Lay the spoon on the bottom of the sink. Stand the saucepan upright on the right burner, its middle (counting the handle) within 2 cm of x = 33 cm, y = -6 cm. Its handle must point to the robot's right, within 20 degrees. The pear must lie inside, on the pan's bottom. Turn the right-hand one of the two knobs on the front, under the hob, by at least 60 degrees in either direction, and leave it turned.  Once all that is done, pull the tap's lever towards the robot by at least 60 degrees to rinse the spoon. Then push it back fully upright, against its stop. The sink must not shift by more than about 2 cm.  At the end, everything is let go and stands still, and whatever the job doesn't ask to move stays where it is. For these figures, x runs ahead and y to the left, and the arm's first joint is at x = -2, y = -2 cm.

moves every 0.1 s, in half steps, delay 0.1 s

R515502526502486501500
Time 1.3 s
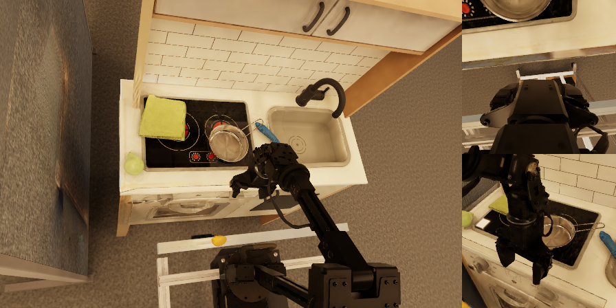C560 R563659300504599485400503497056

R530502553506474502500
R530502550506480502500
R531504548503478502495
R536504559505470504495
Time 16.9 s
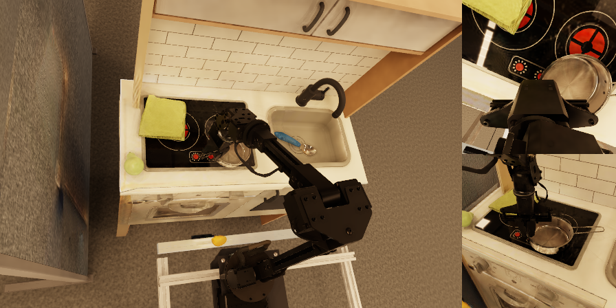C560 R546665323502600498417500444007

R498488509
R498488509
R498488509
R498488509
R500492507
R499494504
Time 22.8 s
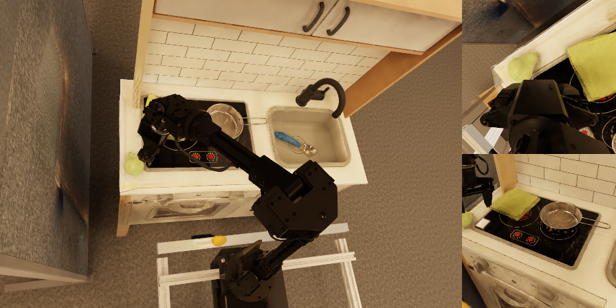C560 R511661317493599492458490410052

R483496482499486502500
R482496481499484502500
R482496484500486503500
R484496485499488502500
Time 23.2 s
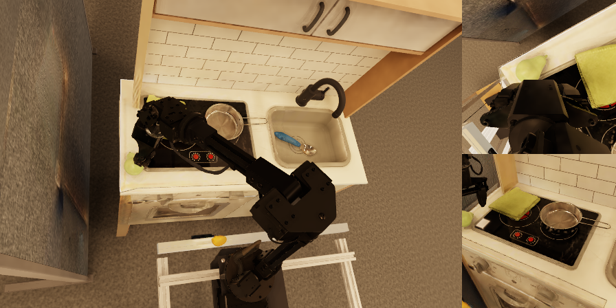C560 R509661315493599491465489407052

R482496484498486503500
R485496484498486503500
R491496486499492502500
R494496491
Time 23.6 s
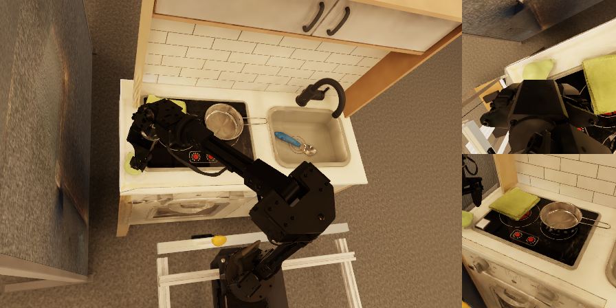C560 R507661314492599491471489405052

R495496494
R495496494
R496496492
R496498492
R497496498
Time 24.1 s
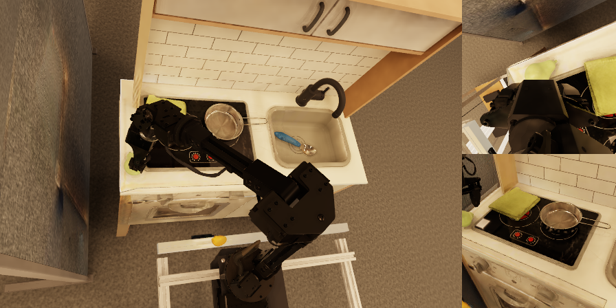C560 R507661313492599490472488405052

hold
hold
hold
R497524498
R494546495
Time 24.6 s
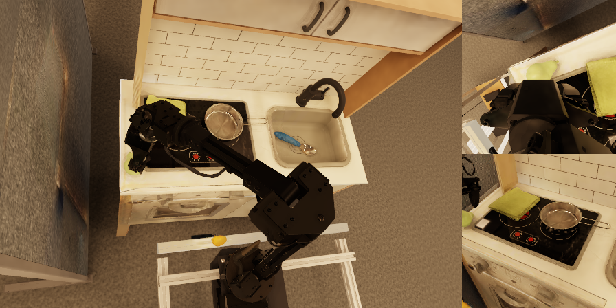C560 R506661312492599490473488405052

R494550495
R500552490
R502538494
R502526494
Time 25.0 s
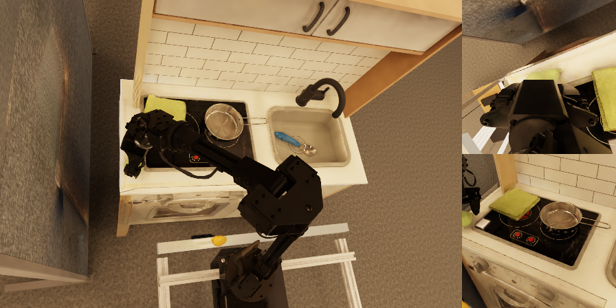C560 R505668312491599491473488404052

R502514497500502497479
R501508498500500497479
R501506498500500497487
R504506498500500497490
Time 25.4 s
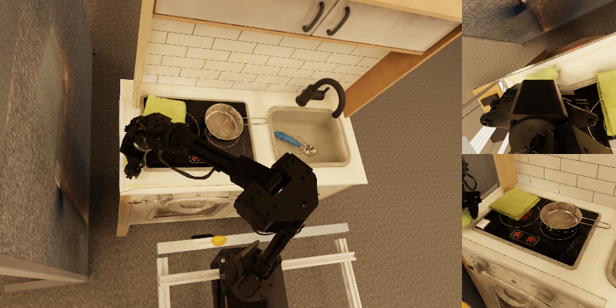C560 R505670312491599490473488404041

R501506498500500500490
R501506498500500500491
R502484501
R501460506503502500490
R501438508
R503426510503500500492
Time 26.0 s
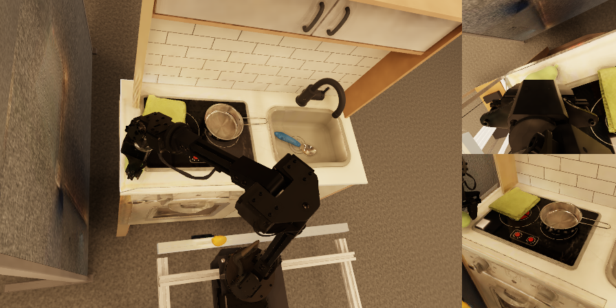C560 R506668310493599488473486405039

R498444513505502504493
R496472512506502505493
R501490508503502502493
R501490508
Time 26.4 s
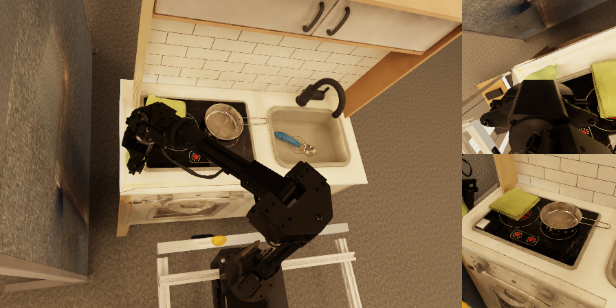C560 R506661311493599488473487405038

R500490507
R500490507
R500492507
R499494504
R500496503
hold
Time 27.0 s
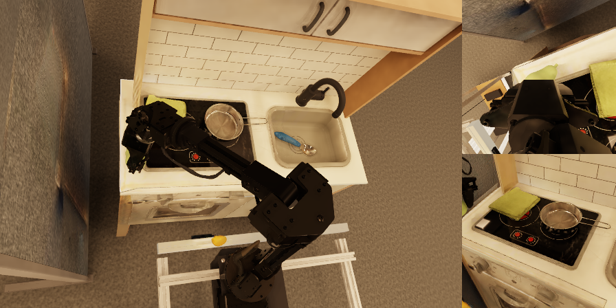C560 R506660311492599489473488404038

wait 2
R524490515501512498490
R548480529501526496490
R542482527500522497490
R550496530500524497504
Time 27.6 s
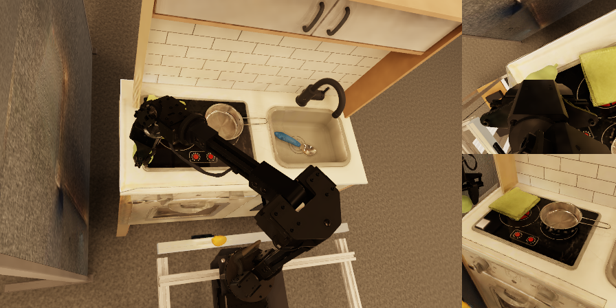C560 R510658314493599491465489407038

R559506534501530496500
R551506528501524496490
R550504530501524496490
R558504533501530496504
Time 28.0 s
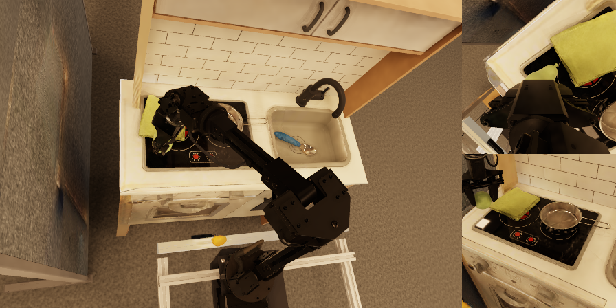C560 R518656321493600494450491414038

R550504527501526496500
R552504531501526496490
R557506538501530496490
R548508529500524497504
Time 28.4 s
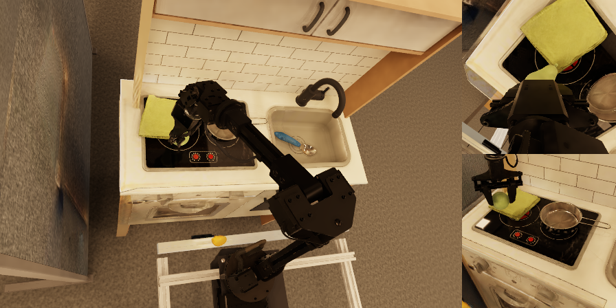C560 R527657327495600496436494424038

R550506530501526496500
R557504538501530496490
R547506530500524497490
R553510530498526496504
